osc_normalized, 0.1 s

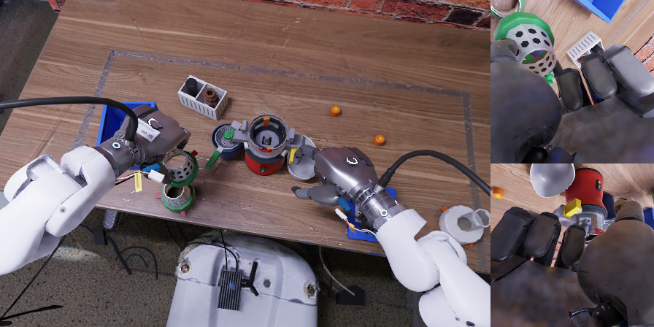R 429 -72 155, 6 45 -89, -99 -6 -10, 46, tips -55 -135 233, -53 -190 234, -20 -138 138, 3 -141 131, 16 -149 122. L 405 188 184, -2 18 -98, 100 -3 -2, 49, tips -74 143 214, -75 204 215, -36 150 119, -14 155 117, 2 161 108. Camera 187 0 810, 36 6 -93, 17 -99 0

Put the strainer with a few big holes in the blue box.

[-0.015, 0.054, -0.008, -0.053, 0.016, 0.009, -0.23, -0.008, 0.017, 0.003, -0.010, -0.023, 0.003, 0.000, 0.000, 0.000, 0.000, 0.000, 0.000, 0.000, 0.000, 0.000, 0.043, 0.020, 0.000, -0.012, 0.008, -0.062, 0.98, 0.000, 0.000, 0.000, 0.000, 0.000, 0.000, 0.000, 0.000, 0.000, 0.000, 0.000, 0.000, 0.000, 0.000, 0.000]
